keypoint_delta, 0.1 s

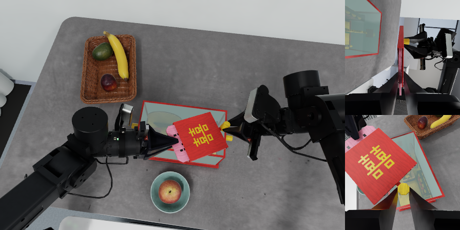R 143 521 183, -70 70 15, 36 17 92, 17. L 3 497 137, 97 24 10, 23 -97 9, 6. Camera 765, 0 92 38, 100 0 0

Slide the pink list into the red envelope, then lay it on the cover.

R499500500505502513493497484 L500500501502488499497511497
